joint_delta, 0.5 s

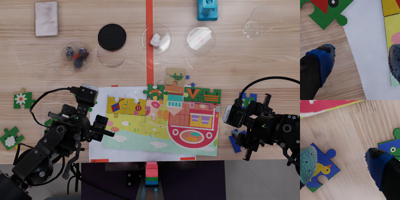R joints -10 55 -23 90 14 44 -28, 183 -228 53, 14 29 -95, 93 -37 2, 43. L joints -2 -46 44 100 -42 21 52, 209 159 51, 26 -10 -96, -32 -95 1, 47. Camera 160 3 848, 11 0 -99, -2 -100 0

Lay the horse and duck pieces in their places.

R672650192434105495963521 L770472229531354649382519
